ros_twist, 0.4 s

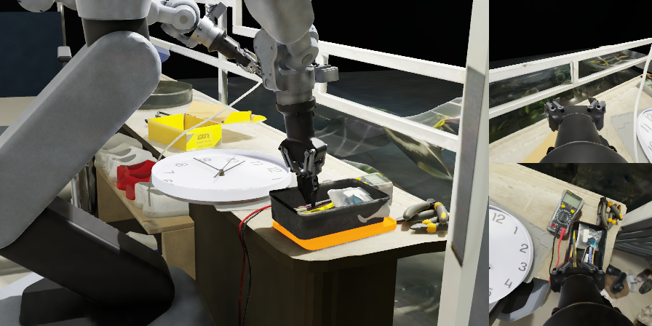R 301 -276 44, 16 -5 -99, 42 -90 11, 10. L 424 324 170, 79 -23 -57, -29 -96 -1, 90. Camera -113 -1312 444, 26 92 -28, 96 -27 0

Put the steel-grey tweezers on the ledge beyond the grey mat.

right_twist: {linear: {x: -0.004, y: 0.002, z: 0.020}, angular: {x: -0.01, y: 0.00, z: -0.01}}
right_gripper: {position: 0.000}
left_twist: {linear: {x: 0.000, y: 0.000, z: 0.000}, angular: {x: 0.00, y: 0.00, z: 0.00}}
left_gripper: {position: 0.090}
